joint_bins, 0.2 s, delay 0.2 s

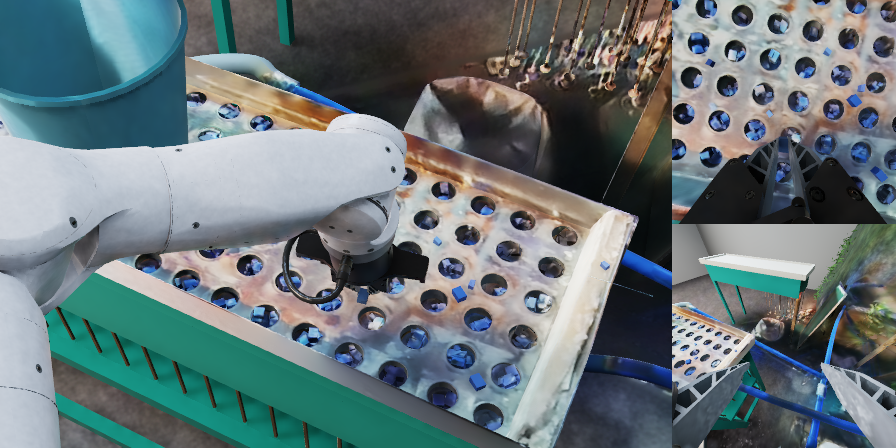R joints -62 -27 71 -104 73 53 -8, 554 -292 240, 78 22 -59, 29 -96 2, 82. L joints -4 -54 26 -80 -158 33 56, 505 177 48, 17 4 -98, 11 -99 -2, 10. Camera 3 2 865, 57 23 -79, 36 -93 -2

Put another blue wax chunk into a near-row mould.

128 128 128 128 128 128 128 253 134 134 121 121 136 141 128 0
